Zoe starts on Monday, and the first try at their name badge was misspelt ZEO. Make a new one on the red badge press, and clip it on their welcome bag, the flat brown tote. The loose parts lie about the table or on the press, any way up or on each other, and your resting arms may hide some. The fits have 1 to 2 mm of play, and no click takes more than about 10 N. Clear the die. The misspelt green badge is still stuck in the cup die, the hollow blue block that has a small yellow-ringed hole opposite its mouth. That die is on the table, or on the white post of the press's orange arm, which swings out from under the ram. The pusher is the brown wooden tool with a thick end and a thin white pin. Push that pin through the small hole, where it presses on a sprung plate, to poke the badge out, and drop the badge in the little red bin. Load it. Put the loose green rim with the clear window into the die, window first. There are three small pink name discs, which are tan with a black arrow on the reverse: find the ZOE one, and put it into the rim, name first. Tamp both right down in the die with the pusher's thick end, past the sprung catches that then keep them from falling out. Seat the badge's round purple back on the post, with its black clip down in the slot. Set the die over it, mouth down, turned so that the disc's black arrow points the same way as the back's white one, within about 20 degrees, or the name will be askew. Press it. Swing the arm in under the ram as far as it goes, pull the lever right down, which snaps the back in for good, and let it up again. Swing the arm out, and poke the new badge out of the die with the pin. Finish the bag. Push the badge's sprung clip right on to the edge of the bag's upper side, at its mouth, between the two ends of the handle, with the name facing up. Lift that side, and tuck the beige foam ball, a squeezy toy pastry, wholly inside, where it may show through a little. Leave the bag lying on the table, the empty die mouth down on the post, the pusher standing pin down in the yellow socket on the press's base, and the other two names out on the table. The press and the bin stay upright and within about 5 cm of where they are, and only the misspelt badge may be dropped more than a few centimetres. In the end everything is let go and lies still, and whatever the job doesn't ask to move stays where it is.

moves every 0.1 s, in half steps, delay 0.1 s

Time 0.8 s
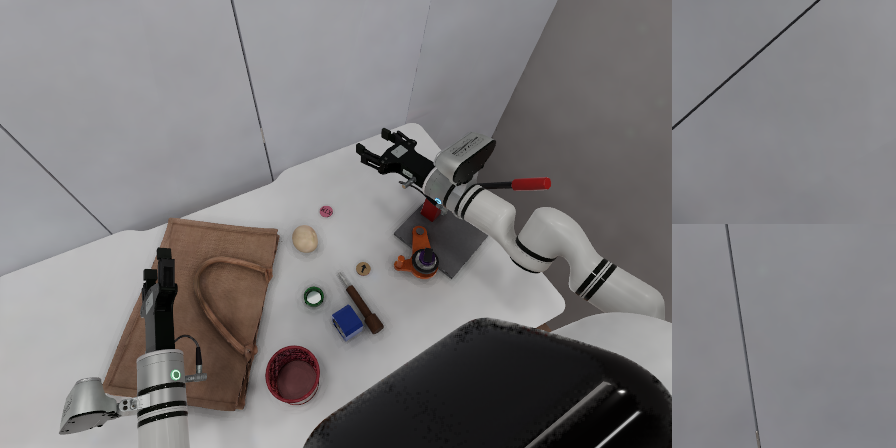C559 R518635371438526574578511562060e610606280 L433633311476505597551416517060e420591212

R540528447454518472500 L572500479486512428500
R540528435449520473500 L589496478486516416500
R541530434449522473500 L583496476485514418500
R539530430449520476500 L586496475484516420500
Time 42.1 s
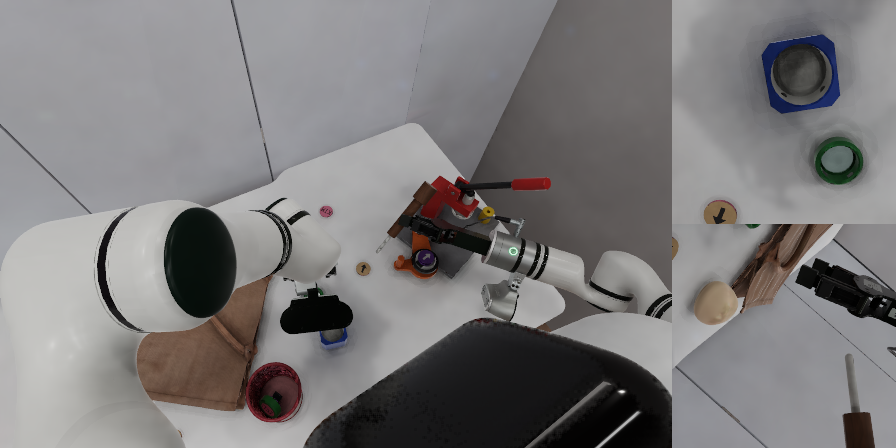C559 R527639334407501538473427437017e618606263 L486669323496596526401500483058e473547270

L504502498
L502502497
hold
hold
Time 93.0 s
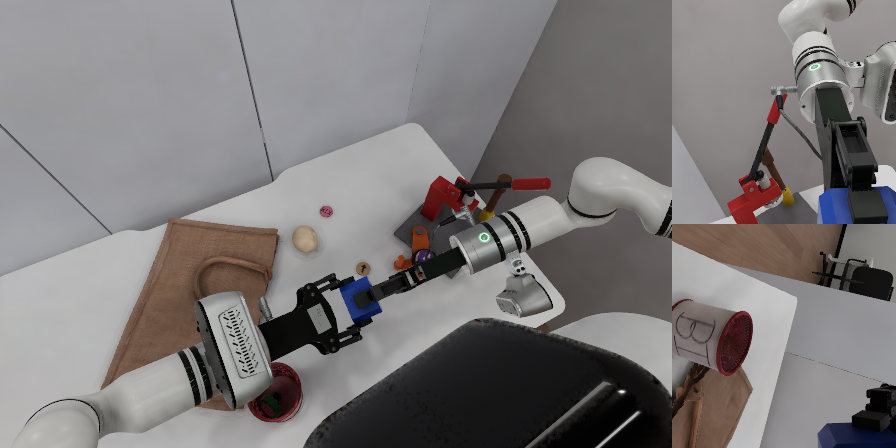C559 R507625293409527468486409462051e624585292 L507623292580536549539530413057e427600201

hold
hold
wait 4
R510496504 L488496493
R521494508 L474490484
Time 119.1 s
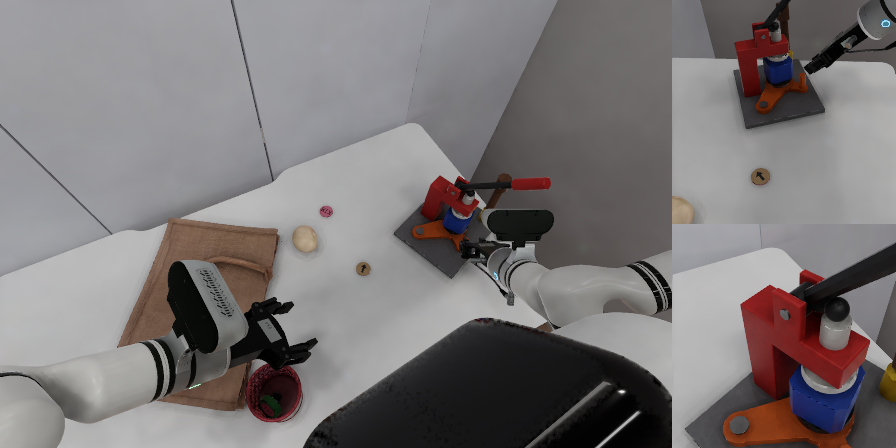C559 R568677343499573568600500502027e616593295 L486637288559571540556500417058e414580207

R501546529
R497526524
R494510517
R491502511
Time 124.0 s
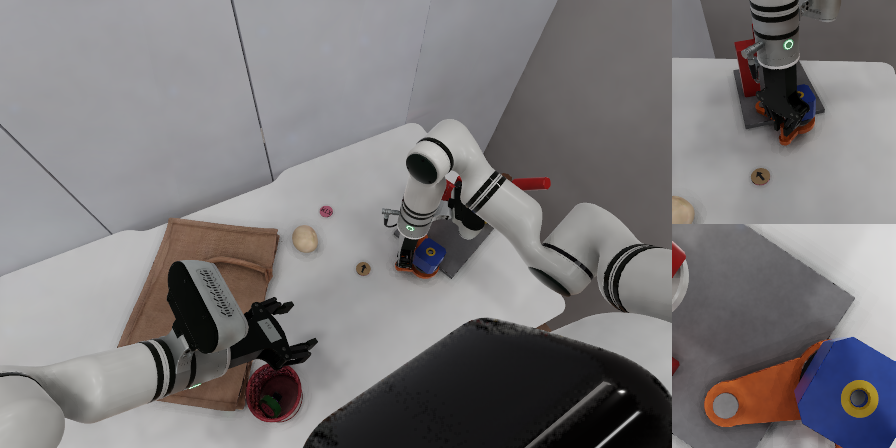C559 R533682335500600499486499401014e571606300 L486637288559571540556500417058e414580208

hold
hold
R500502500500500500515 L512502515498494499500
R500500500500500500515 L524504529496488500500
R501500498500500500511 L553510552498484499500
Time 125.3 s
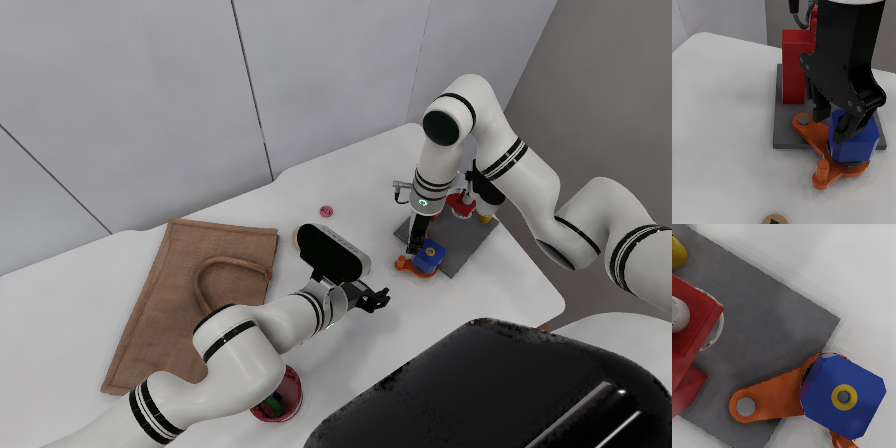C559 R540659339501600497477497403028e574597309 L520659315545573551577498436058e440600238

R546402540498516496500 L595562528507502500500e586540518
R547402541498516496500 L576550519506502499500
R546402540498516499500e528418546 L558534512
R548402539497516498500e532412543 L531516507
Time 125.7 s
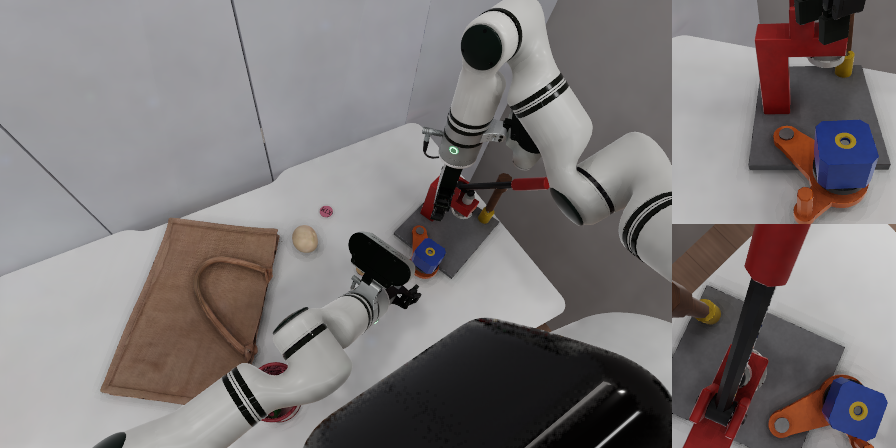C559 R547643345501600494467494406028e576586317 L532668319545571553576500435058e451605242

R555400544499516494500 L513502501e498488518
R548402539499516497500 L504498500e488482519
R543406536497516501500 L497498505
R536428529495504509500e525416513
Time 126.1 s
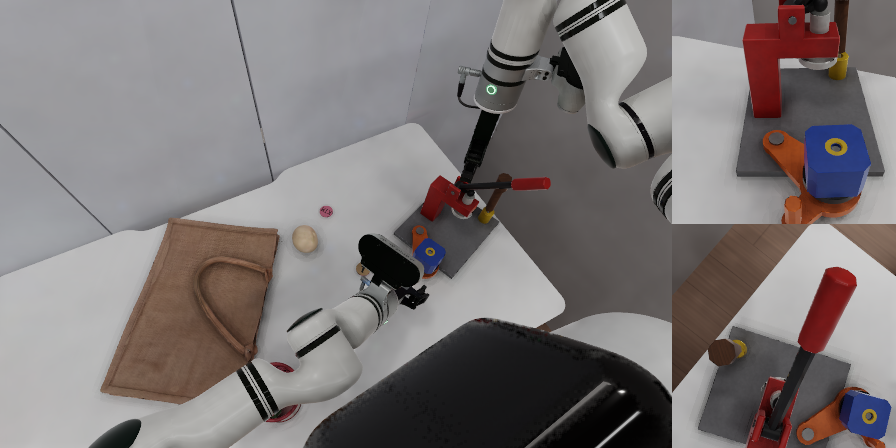C559 R558623353501599490458491410028e582568323 L534669319546571553576500435058e452604244

R527446521493494515500e532428506
R520482513492480524500
R505510503491466534500 Le491484515
R507540497491464534500 Le489480517
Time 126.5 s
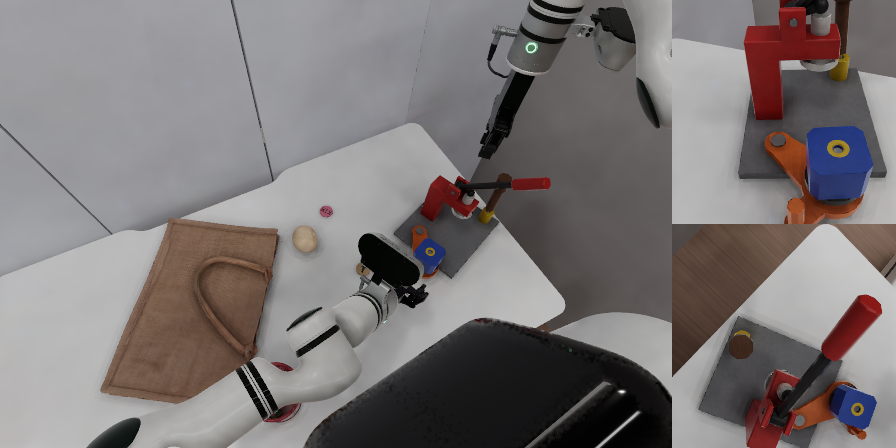C559 R560620354487598483477481405028e586560323 L534669318546571553576498435058e452603244

R507552497492464532500 L497496505
R523556512499484513506
R537554528508504495506
R556554546519520477511
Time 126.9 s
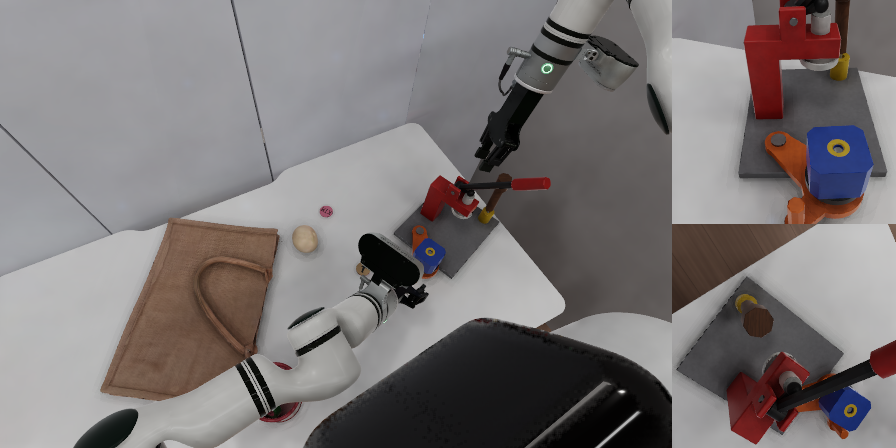C559 R564630357479596481493479402032e590563322 L533669319546571553576500435058e451601246

R570554558526536462509 Le492482516
R558540547523530467509 Le492482516
R538528533516520477505 L500496504
R517514518507508488500
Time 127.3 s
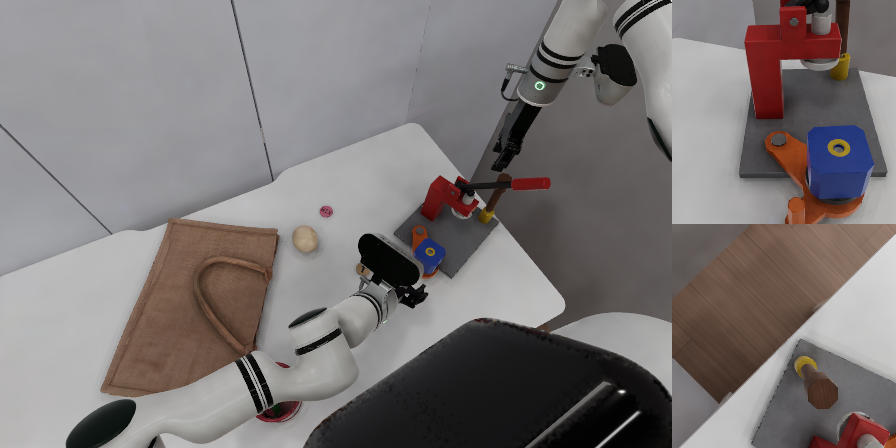C559 R576639367499600499467499405044e593569321 L533669319546571554576500435058e451600247

R502506504
hold
hold
hold
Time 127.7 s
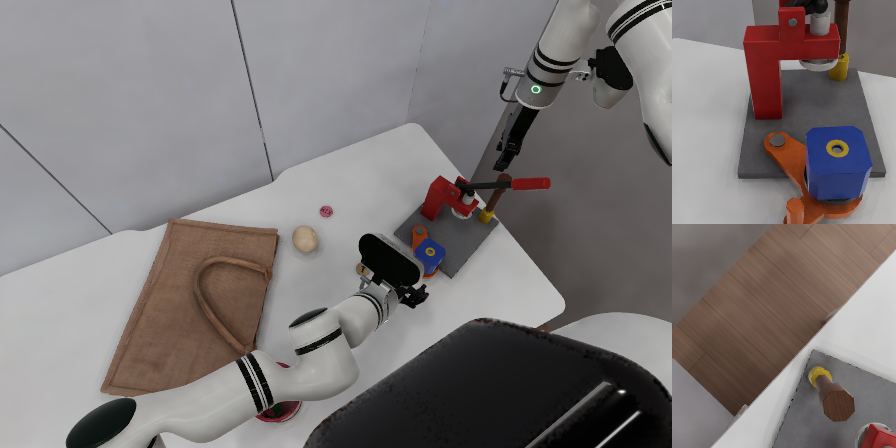C559 R577639368500600499468499405044e593570321 L534669319546571553576500435058e451599248

hold
hold
R508510498 L508502510
R517522496499500497500 L516502519
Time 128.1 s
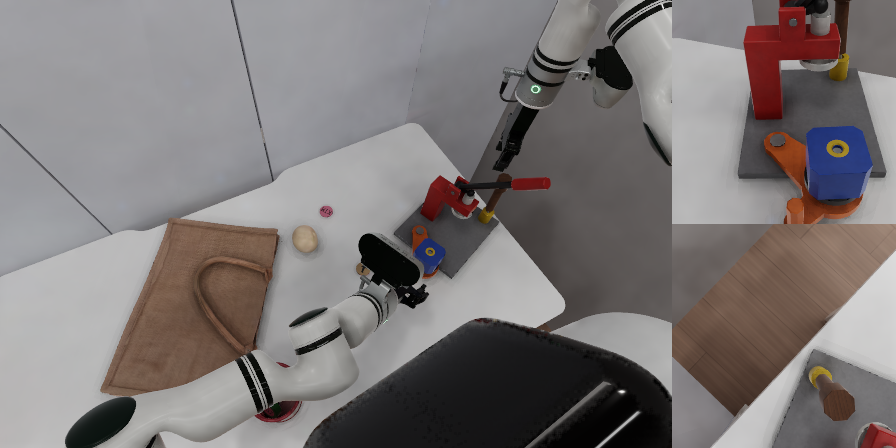C559 R577641368501600500468500405044e594572320 L534669321545571553576500435058e453598250

R531544491498500496500 L537500535
R537554490496500495500 L548500544
R532544489496502495500 L544498532
R516540493 L537504520e535474531
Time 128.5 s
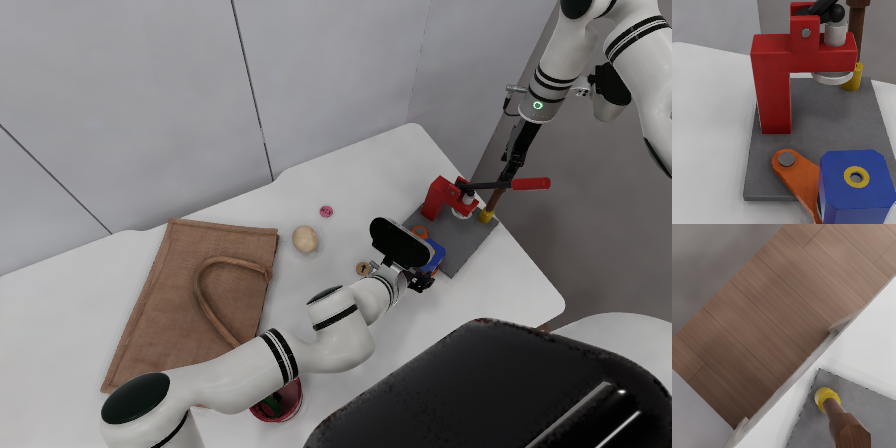C559 R583648366504600498468499405044e595575319 L540670328545571554576500435058e459596254

R509542496 L526512519e531474529
R509540494 L522508521
R505530496 L522510514
R502522497 L519512507
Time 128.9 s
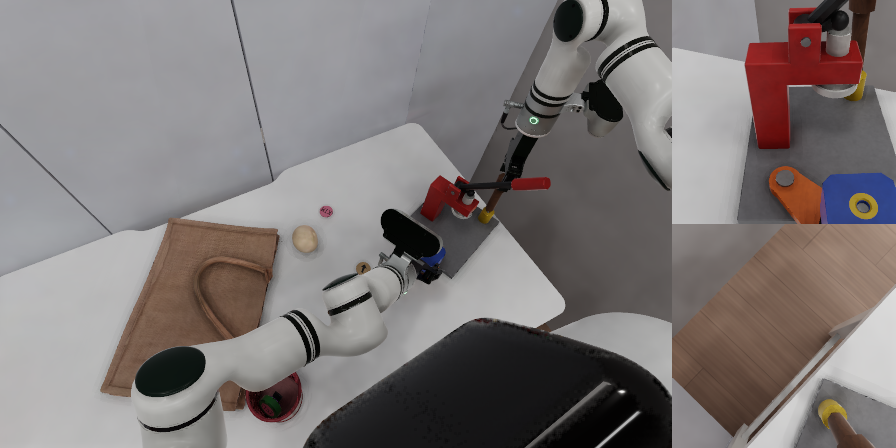C559 R584655366504600498468499405044e595577318 L543672332546571554576500435058e465593258

R502516497 L516512505
R505514496 L507516507
R505510496 L508508503e514486511
R504504498498500499472 L508506503e513484513
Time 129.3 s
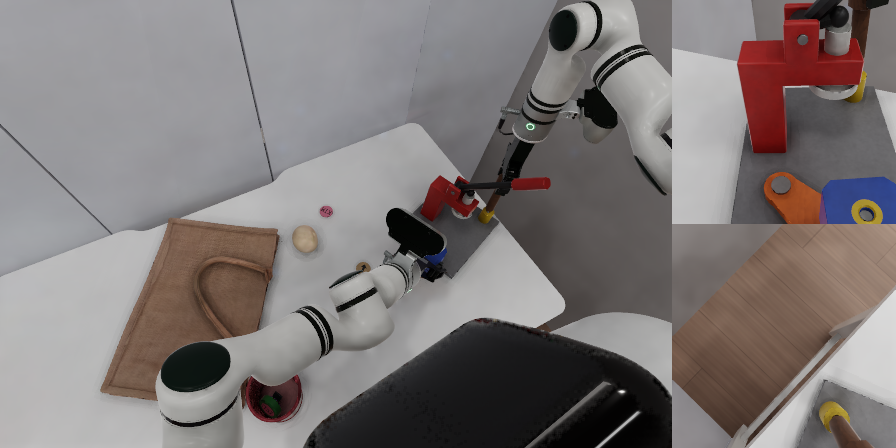C559 R584658366504600498468499405040e595579318 L545675333546571553576499435059e470592259

R503502499498500499472 L508504510
R500500500500500500481 L509508508
R500500500500500500491 L508508503
R500500500500500500491 L506504499500502500481
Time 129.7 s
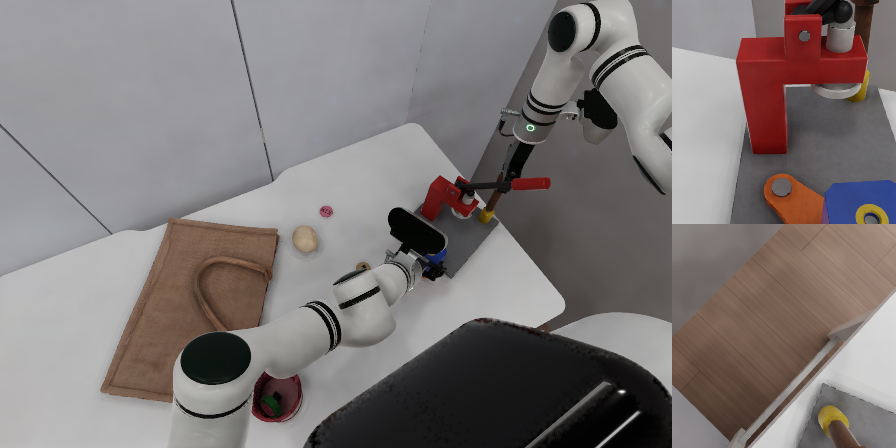C559 R584658366504600497468499405026e595579318 L546676335546571554576500435059e472590261

R500500500500500500491 L504500498500502500481
L500500500500500500488
L499500502502500501490
L499500502502500501490
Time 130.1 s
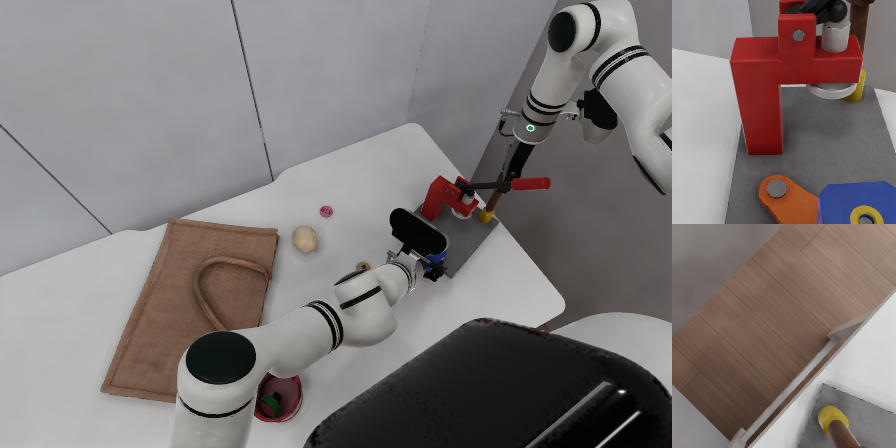C559 R584658366504600497468499405026e595579318 L547676334546571553576500435051e473590261

L499500502500500500490
hold
hold
hold
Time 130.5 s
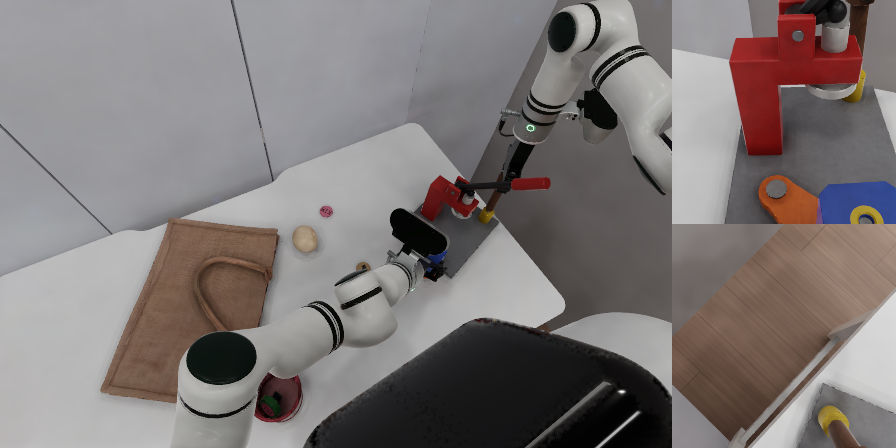C559 R584658366504600497468499405026e595578318 L547676334546571553576500435051e473590261

hold
R500488500 L497490501
R500476500 L497478501
R499450502 L499456502
R499432502 L500440500
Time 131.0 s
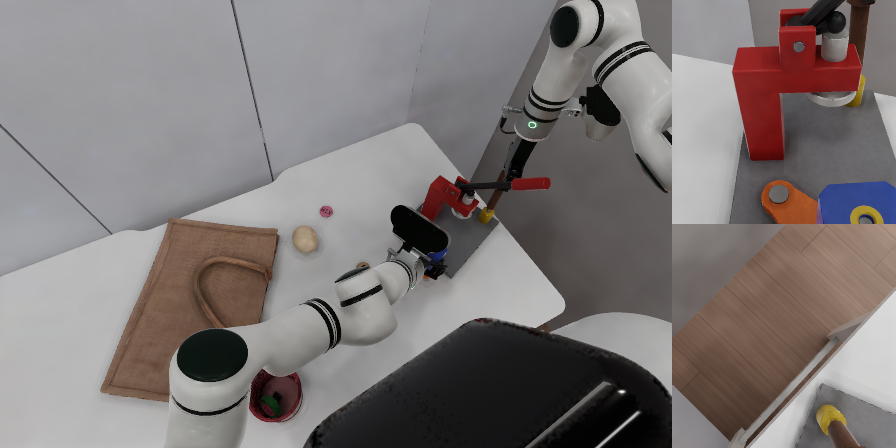C559 R584653365504600497468498405026e594577318 L547672334546571553576500435051e468589261

R479434515506494499490 L474466474510518495490
R459446529509488496490 L443498451520536491490
R428462545514480492490 L413526439515536491490e394488477
R411472553519476488490 L414522442514534490490
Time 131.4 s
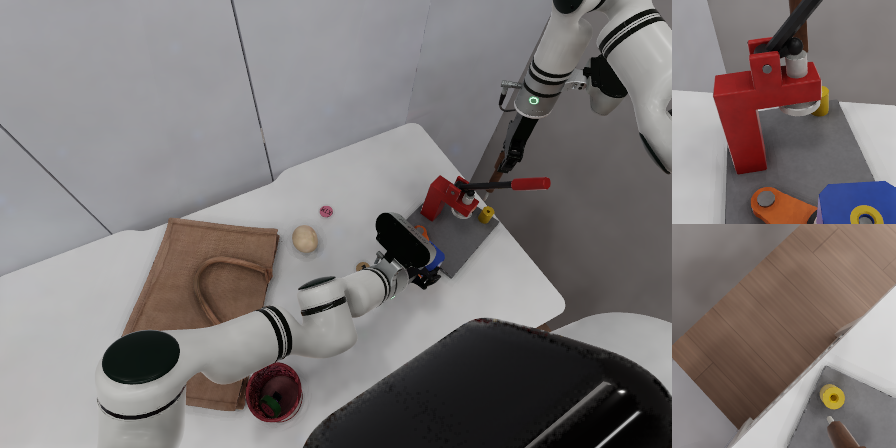C559 R577642371508600503475505403026e590572321 L538670325560564549560505420051e455586260

R397480549518472490490 L417522444505528496490
R401480542517472492490 L418522447496522502490
R406482522513474494490 L420522450491518506490
R414486503509474494490 L420524450490516508490
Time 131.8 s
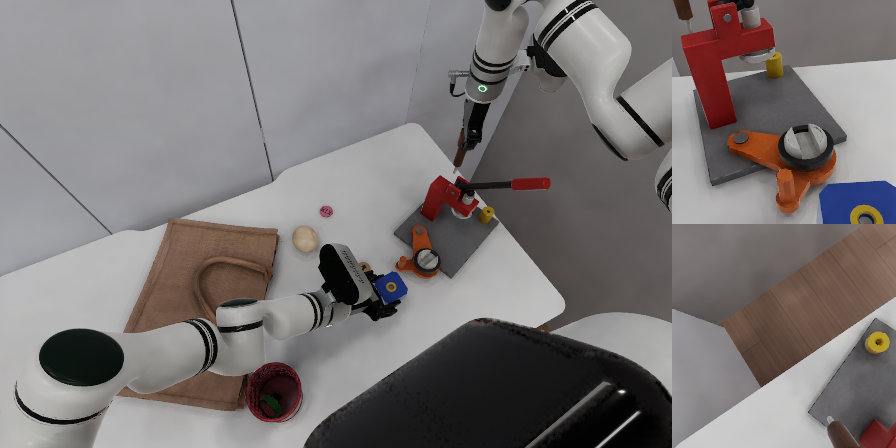C559 R558638379512598517495518402026e577570323 L520676312567565536544504410051e445580259

R420488477505474496490 L421526449489516510490
R426490459502474497490 L419526448488514509490
R435494434497474498490 L456512473492508505490
R441496414493474500490 L490500494
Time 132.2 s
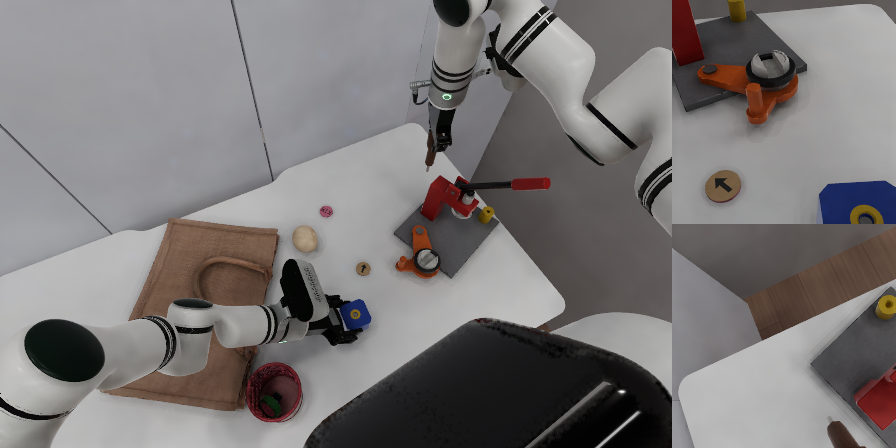C559 R541636369511597521515519403026e572572322 L505682304565572525536500407051e443575259

R447500404489474503490 L508496498
R449500400489474503490 L507498497
R449500400490474501490 L507498497
R447500399490474501490 L507498497
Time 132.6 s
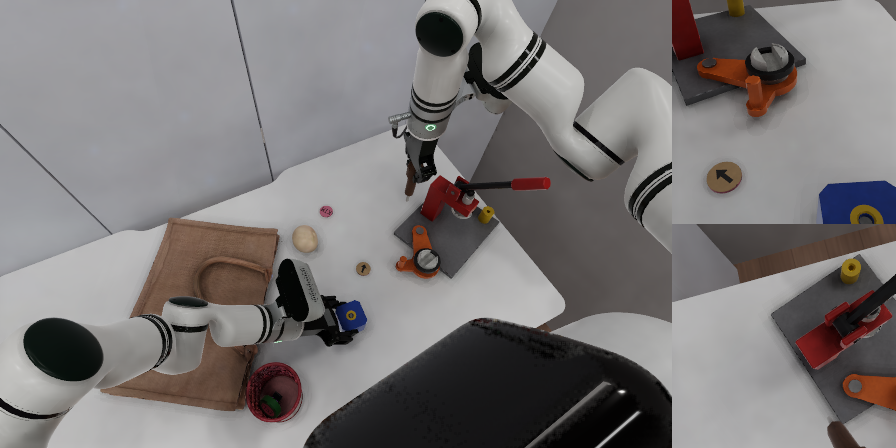C559 R532636352507598516530513406026e569576320 L505682303565572525535500407051e442575260

R444498400489474503490 L506498499
R443498399489472503490
R444498400489474503490e470494495
R446496398490474501490e469486497
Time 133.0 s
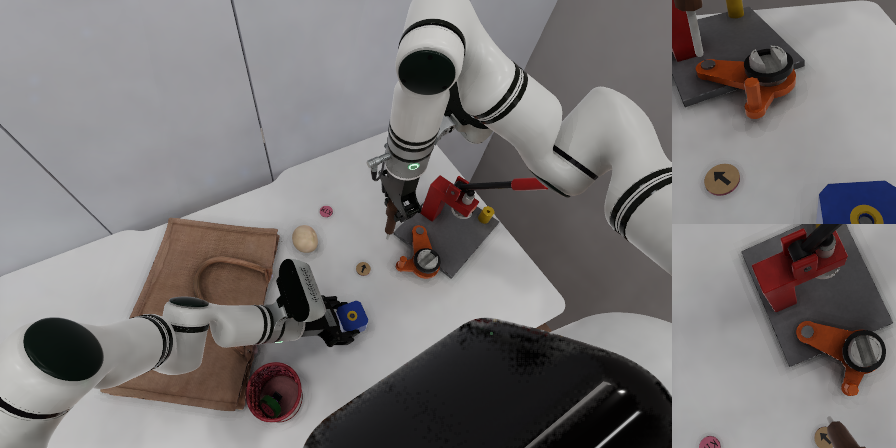C559 R521636330503600508547506412026e563579318 L506681303565571525536500407051e442575260

R447492406492474502490
R445494402491472504490
R449504405492474502490
R452510407490476501490e460486489
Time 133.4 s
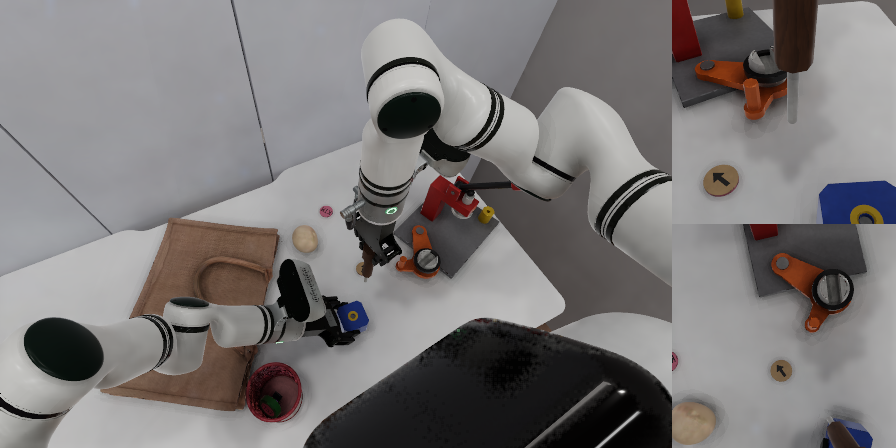C559 R509636308500600501563501423026e555578316 L506681303566571525536500407051e442575260

R472528443493486500490e488486500
R489540488
R500528504
R501510498
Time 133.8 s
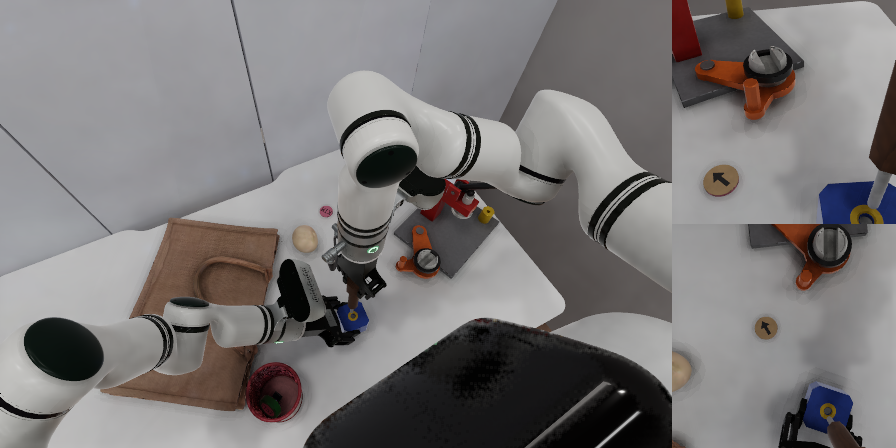C559 R506641304500600500567500425026e553578315 L506681303565571525536500407051e442575260

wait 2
R502504501
R503508502
R503512502
R503514502e511488509
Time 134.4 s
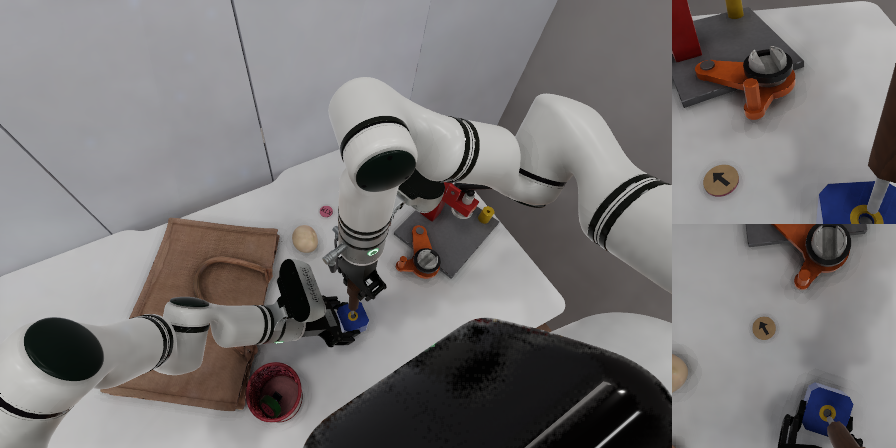C559 R507642304500600500566500425026e554579315 L506681303565571525536500407051e442575260

R503510499e511482512
R501506506
R500510504
R501512503
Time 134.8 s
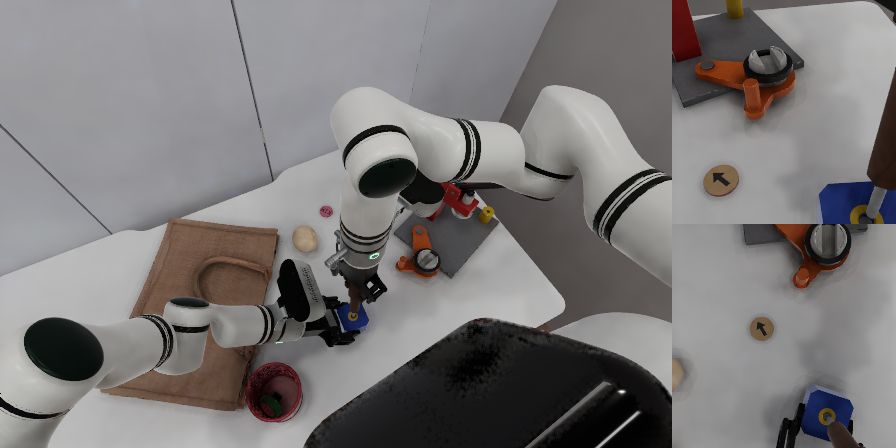C559 R507645304500600500566500425026e555578316 L506681303565571525536500407051e442575260

R502512501
R500514500
R500516500
R500514500e505496503
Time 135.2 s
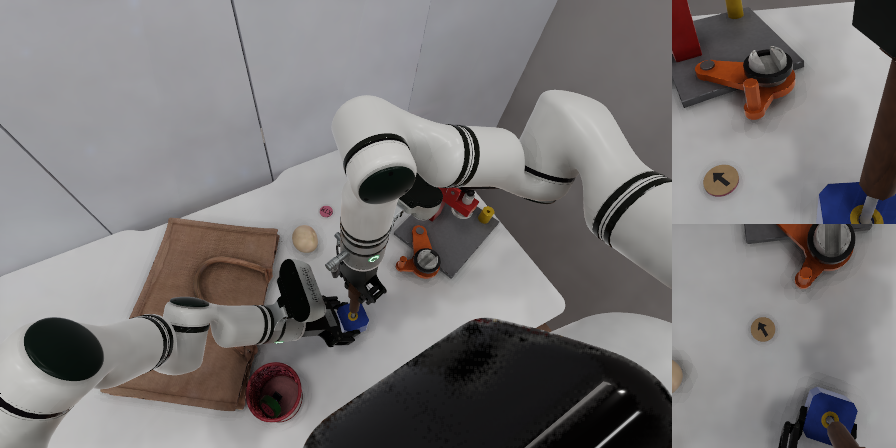C559 R507647304500600500566500425026e556579316 L506682303565572525536500407051e443575260

R503514499e505496503
R501512503
R501510503
R501512503
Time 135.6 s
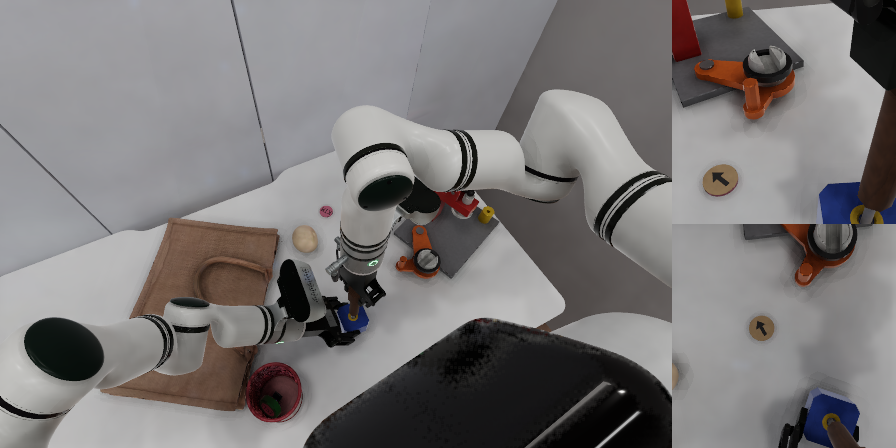C559 R507650304500600500566500425026e556579316 L506681303565571525536500407051e443575260

R500516500
R500514500
R500508500
hold
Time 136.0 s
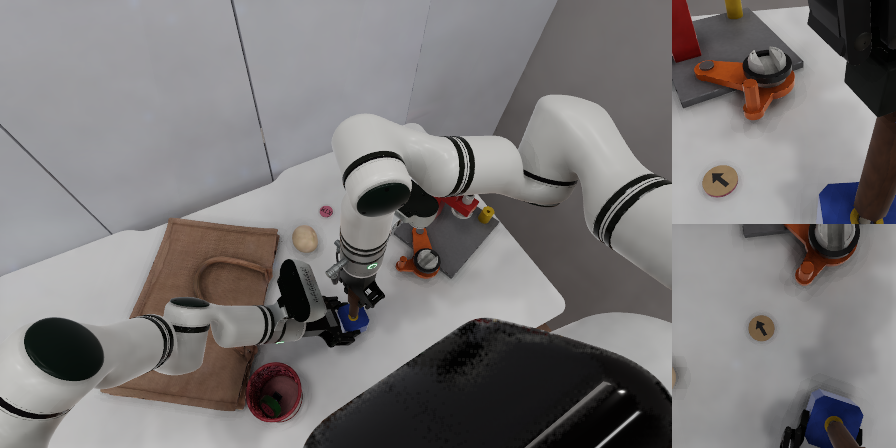C559 R507652304500600500566500425026e557580316 L506681303566571525536499407051e443575260

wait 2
R502490501
R502482501
R499460502
R499444502
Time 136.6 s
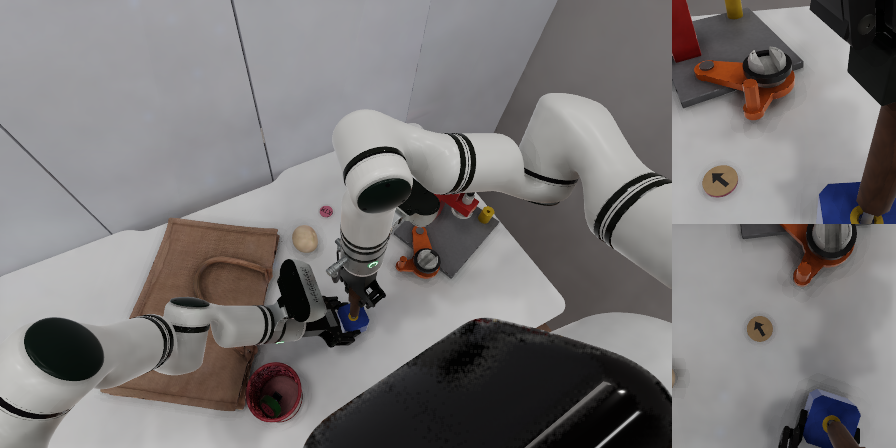C559 R507649304500600499566499425026e557578317 L506681303566571525536499407051e443575260

R507434511501502503490
R513432520501508506490
R529426544498522511490 L497492501
R543420560495532516490e588450533 L497486501
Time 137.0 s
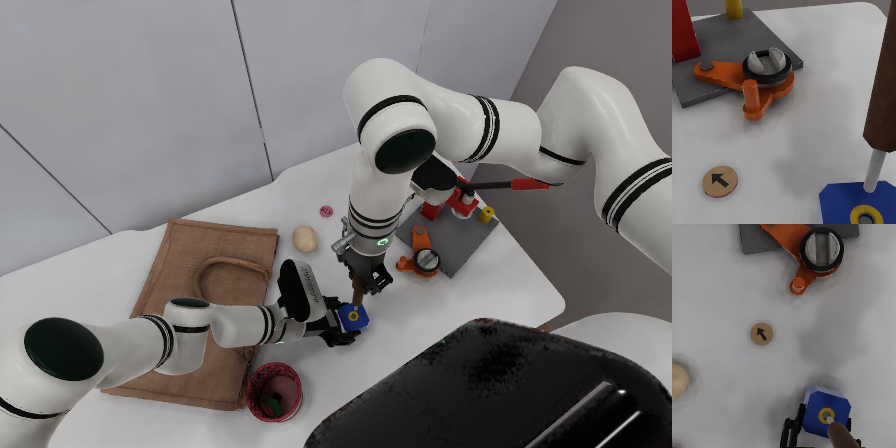C559 R511633308494600497558501419026e564570320 L506680303566571525536499407051e442573260

R554422573495538516490e605446528 L500470500
R552420575496538518490 L503458499498500503490
R554428573498536515490 L512460500489496517490
R560436575499534509490 L522468499481492531490
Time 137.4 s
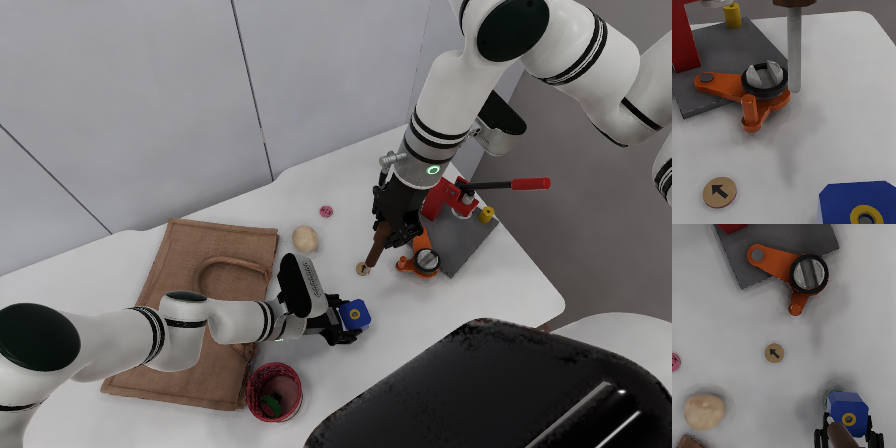C559 R519619320483598496538503408026e578562323 L507675302562576523538497408051e445565262

R559446576501530503490e563448497 L541474521488480530490
R561456580504526498490e554444493 L551480546499468525490
R562466586507524493490 L569488536503472514490
R562474586509520489490 L586490528510480506490
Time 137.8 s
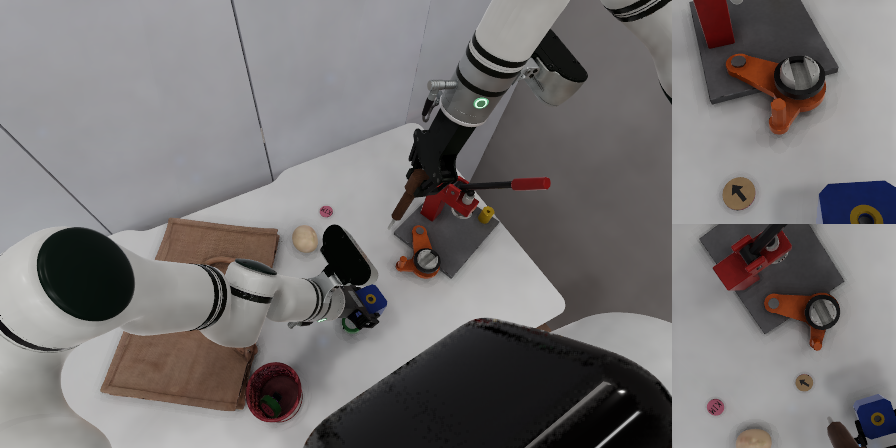C559 R531611336483599501521504402026e588554323 L517669310543585530555501417051e457556268

R564486587512516481490 L594494516510484499490
R565494589513514475490 L589500513511486497490
R563502584512512477490e487466499 L551496513513478487490
R562506578511510479490e489472498 L514490508512472477490
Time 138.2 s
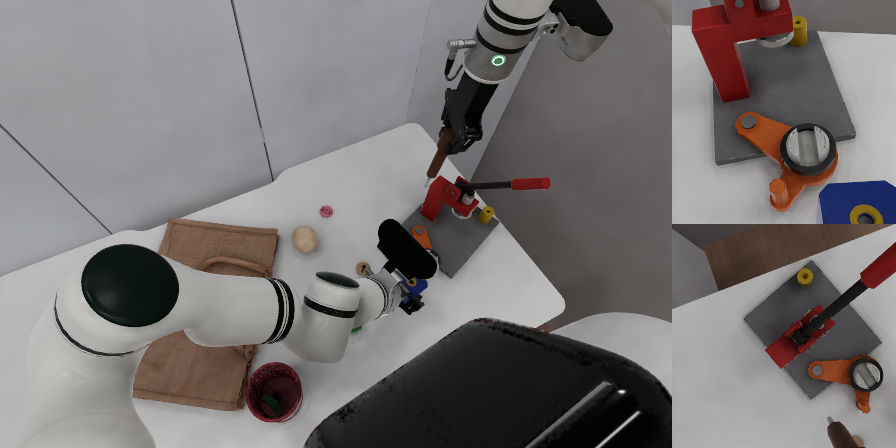C559 R547611356502599511513510401026e588549323 L535665315544578545568505427051e456569266

R566514569508512484490 L474496508509472477490
R565524554505512489490 L471496505507478481490
R571542537500512493490 L481500500502488489490
R576552526497512498490 L491502499
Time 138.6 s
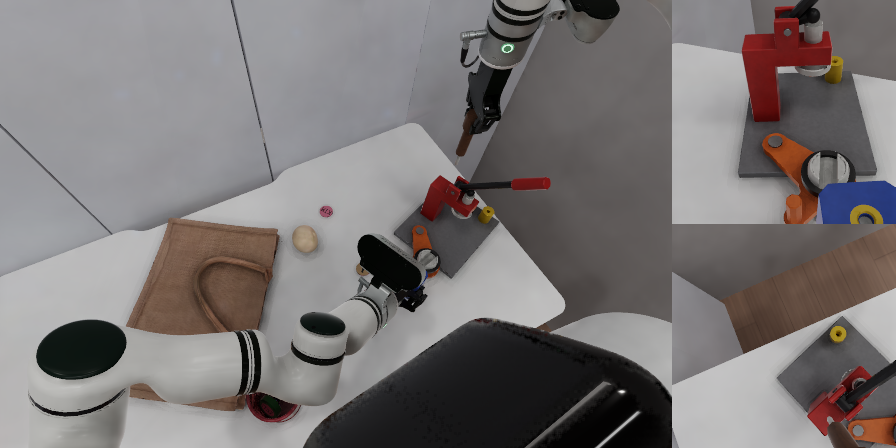C559 R559616366510599513507512401026e590549322 L531665316545571554577500436051e448581260

R583562511492512502490
R584568501490514505490
R582572492489514510490
R583574488488514511490
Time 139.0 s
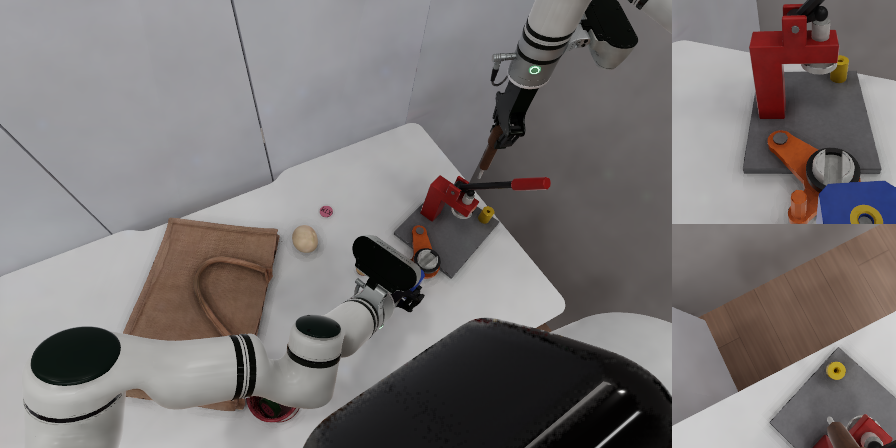C559 R576632367506600505499505400026e600556320 L531665316545571554577500436051e447582259

R571576488489512510490
R555574492490510508490
R523558493494506506490
R505542496
